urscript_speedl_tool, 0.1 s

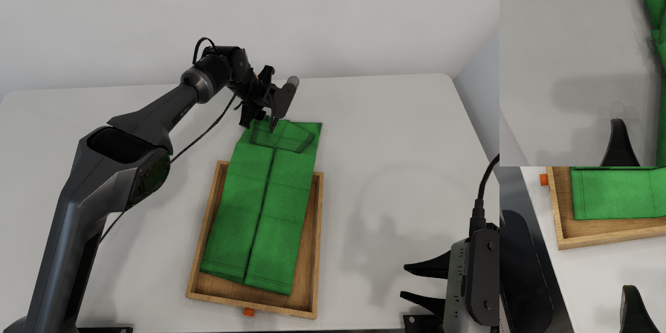R 181 398 61, -51 82 28, 33 -11 94, 25. L 19 590 490, 32 91 27, -42 40 -82, 35. Camera 621, -3 87 49, 100 4 0

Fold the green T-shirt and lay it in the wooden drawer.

speedl(in_tool([0.000, 0.000, 0.000, 0.00, 0.00, 0.00]), a=5) # right
rq_move(189) # right
speedl(in_tool([0.000, -0.003, 0.014, 0.00, 0.00, 0.00]), a=5) # left
rq_move(178) # left
